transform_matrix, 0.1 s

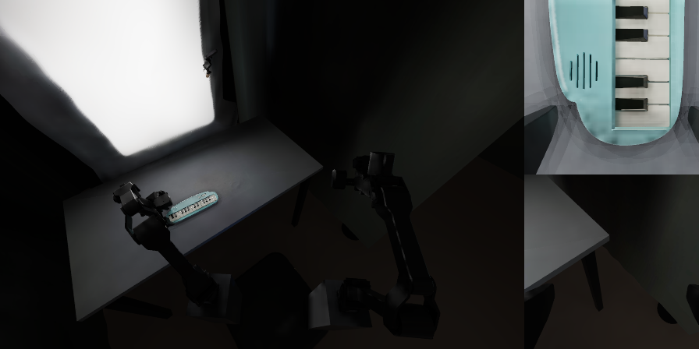R 353 -256 280, 77 -1 -64, -2 -100 -1, 86. L 288 488 29, 20 -30 -93, -82 -57 1, 86. Camera -112 38 863, 62 4 -78, 5 -100 -1
right matrix: 0.635 -0.022 0.772 0.353 -0.023 -1.000 -0.010 -0.256 0.772 -0.012 -0.635 0.280; gripper: 0.086
left matrix: 0.531 -0.823 0.200 0.288 -0.767 -0.567 -0.300 0.488 0.361 0.006 -0.933 0.029; gripper: 0.086

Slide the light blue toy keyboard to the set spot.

right matrix: 0.635 -0.022 0.773 0.353 -0.023 -1.000 -0.010 -0.256 0.773 -0.012 -0.635 0.280
left matrix: 0.527 -0.825 0.203 0.290 -0.770 -0.565 -0.298 0.487 0.361 0.001 -0.933 0.024
